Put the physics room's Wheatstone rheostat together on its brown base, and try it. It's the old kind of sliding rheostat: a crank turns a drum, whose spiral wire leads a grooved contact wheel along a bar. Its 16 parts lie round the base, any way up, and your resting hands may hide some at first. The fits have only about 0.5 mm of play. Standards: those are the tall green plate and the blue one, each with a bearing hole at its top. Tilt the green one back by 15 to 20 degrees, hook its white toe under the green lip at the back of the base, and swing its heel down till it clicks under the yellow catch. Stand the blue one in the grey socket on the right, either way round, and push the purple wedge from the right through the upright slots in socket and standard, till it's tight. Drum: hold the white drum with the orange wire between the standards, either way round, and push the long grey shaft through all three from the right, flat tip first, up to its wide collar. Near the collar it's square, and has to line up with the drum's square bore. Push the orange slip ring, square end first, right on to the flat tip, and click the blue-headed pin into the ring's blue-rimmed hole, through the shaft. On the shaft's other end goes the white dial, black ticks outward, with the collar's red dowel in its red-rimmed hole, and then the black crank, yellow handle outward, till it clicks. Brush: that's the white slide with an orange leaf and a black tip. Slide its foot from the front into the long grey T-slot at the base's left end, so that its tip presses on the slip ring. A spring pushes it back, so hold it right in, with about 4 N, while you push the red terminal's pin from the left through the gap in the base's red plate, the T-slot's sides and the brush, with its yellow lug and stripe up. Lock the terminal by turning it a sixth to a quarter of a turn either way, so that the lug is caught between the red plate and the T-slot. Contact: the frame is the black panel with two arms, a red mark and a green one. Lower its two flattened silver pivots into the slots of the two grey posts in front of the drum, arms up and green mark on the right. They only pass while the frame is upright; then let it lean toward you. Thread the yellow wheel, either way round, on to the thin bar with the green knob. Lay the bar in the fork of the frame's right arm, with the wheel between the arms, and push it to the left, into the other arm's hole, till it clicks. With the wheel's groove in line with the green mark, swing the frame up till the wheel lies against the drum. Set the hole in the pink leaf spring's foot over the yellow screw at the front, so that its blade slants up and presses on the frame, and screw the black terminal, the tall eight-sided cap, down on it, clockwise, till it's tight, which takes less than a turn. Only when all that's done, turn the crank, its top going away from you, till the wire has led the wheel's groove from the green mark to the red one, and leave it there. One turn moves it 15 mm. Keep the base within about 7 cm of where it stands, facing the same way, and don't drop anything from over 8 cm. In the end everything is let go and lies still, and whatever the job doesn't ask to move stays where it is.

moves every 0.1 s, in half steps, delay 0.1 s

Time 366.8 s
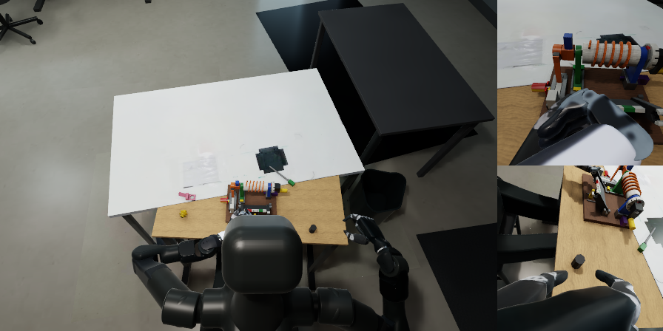C558 R593771346430567524505471596032e619781258 L494793373501547588600497500019e404778317

L446482496493504507500
L439492503495504509525e450460474
L434506500489506509525e448460464
L417514501486502509514
L412522502483502512500
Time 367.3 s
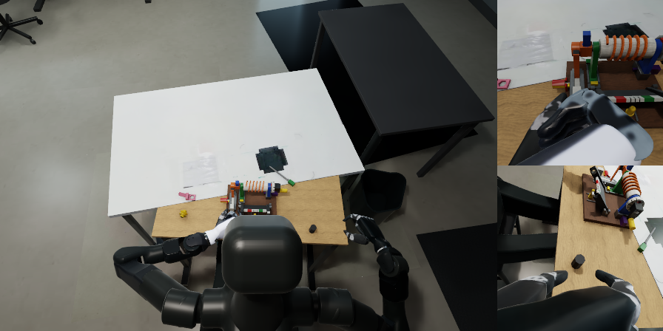C558 R593771346430567524505471596032e619781258 L482792371504555583600501494039e393768312

L411522506483504512500
L413516511486506512500
L413514513488506510500
L413514513485506510500e470454471
L414514515485504510500e475460474
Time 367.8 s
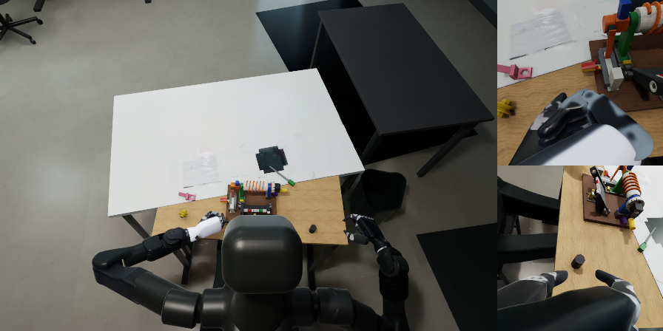C558 R593771346430567524505471596032e619781258 L464797371506567574599507486040e382755306

L415516513485504510500
L415524508483506512500
L417522509485506510500
L418518510485508510500
L424520510483508509500
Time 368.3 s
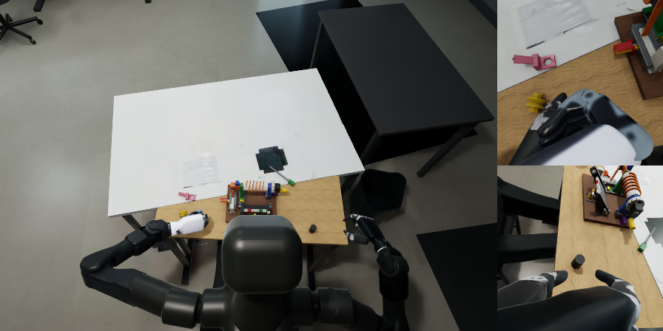C558 R593771346430567524505471596032e619781258 L446802372506577563597511477040e378747303

L431516512487506507500
L456508511493504504500
L466508506494502503500
L470510505494504503500
L468512505493504504500
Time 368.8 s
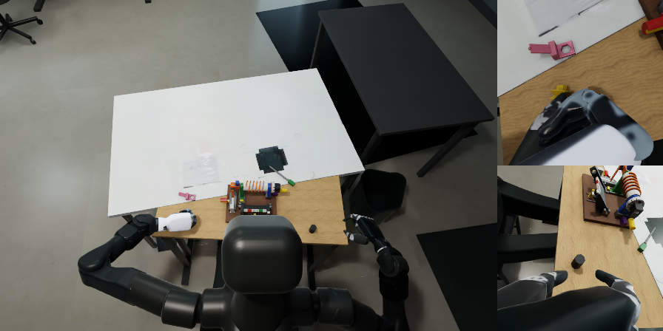C558 R593771346430567524505471596032e619781258 L433807373505583555595513471040e378744303

L475510506494502503500
L483504506
L490506504
L493510504
L493512504499502501500
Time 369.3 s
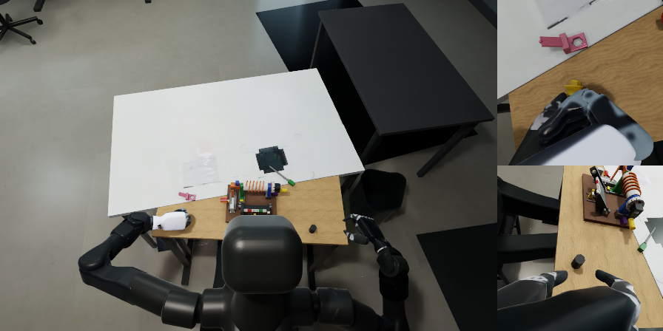C558 R593771346430567524505471596032e619781258 L428808374504585553594514470040e378744304

L493514504
L493512504
L496506504
hold
hold
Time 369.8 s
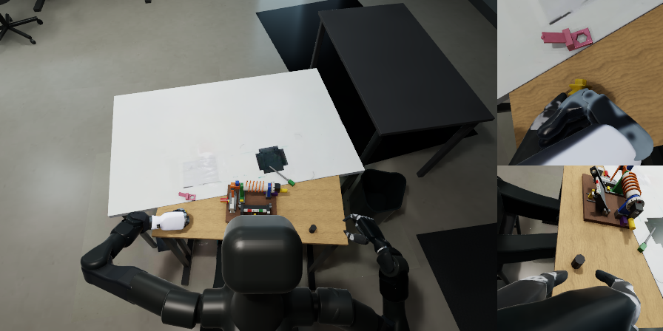C558 R593771346430567524505471596032e619781258 L426811375503585552594515470040e379746305

hold
hold
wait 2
L502506504
L500512508
L502516510
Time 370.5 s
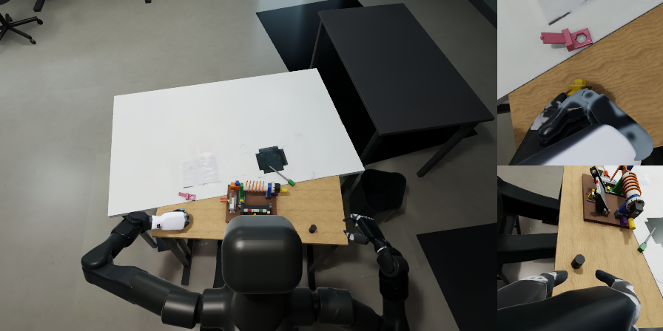C558 R593771346430567524505471596032e619781258 L427811375504585552594515470040e379746306

L503514508
L503512508
L503512508
L502512507
L502506504
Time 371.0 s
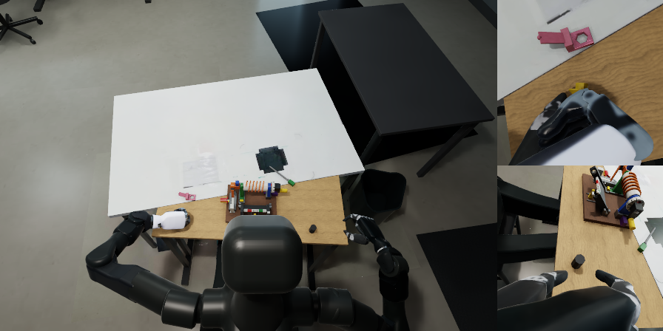C558 R593771346430567524505471596032e619781258 L427815377504585552594515470040e381749308

L501502501
hold
hold
L501500501499500501460
L500500500499500501460
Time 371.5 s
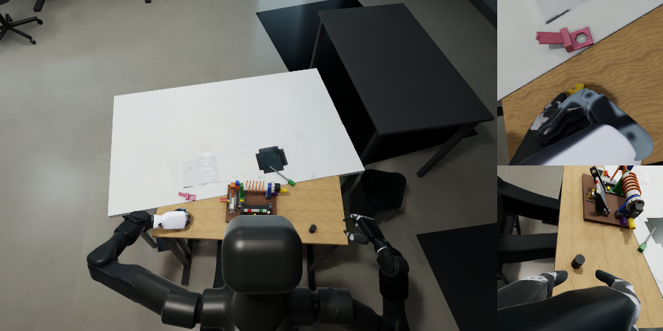C558 R593771346430567524505471596032e619781258 L427815377504585552594515469037e381749308

L501500501500500500471
L500500500500500500471
L500500500500500500471
L500488500
L499476499
L500468500
L494464503
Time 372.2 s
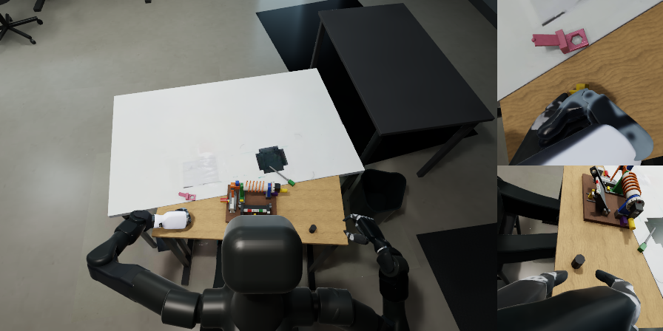C558 R593771346430567524505471596032e619781258 L428813377505586551594514468034e381748308

L496462504
L496460504
L496472504
L496486504
L499496501
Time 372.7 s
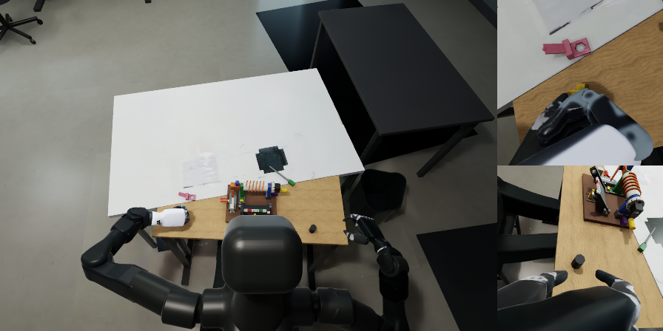C558 R593771346430567524505471596032e619781258 L428807377505585552594515468034e380744307

hold
hold
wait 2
R496478499499490510500 L525486497503508503490
R491456497496482518500 L552472492509516505490
R499454501499484516500 L558468492510520504490
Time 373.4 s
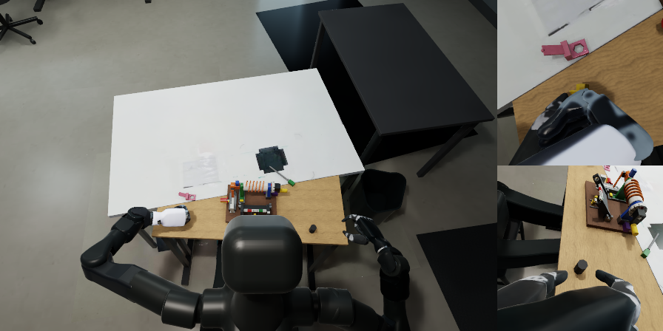C558 R591769345423562517501475597032e621779259 L432805376505584553592517465034e380743308

R502450504500486514500e538454512 L558468492510520507490
R496450502499484516500e543444507 L561466491510522510490
R501452501496484513500 L570460490510526510490
R494452503495482514500 L572460491513526510490
R489446506498482517500e532454522 L573462493514526511490e515470536
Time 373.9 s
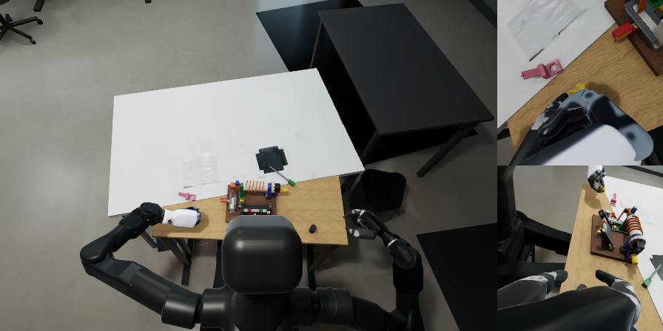C558 R590757345413550505492476597032e628770263 L445797373509581558583526451034e381739311

R486446509499484518500e532450516 L570466490512526508490e518468539
R475454520502490516500 L566472494513526507490
R458458532503496517500 L564476500514526508490
R444454535506496520500e510486542 L565484496513526507490
R460466522506496514500e513474521 L547490497507518504490
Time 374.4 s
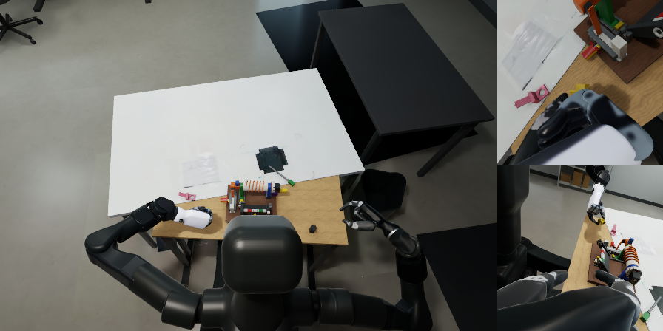C558 R584747349406535498488474596032e632765269 L458793371515577563571536440034e384735318

R464472521503496508500 L545490496507518504490e522480535
R454466528502498513500 L551492493510522507490e528476540
R440456534503498517500 L564484494513526507490
R457464522505498513500e509476531 L550482500511518503490
R457464522503498511500e512470531 L548488499509518503490
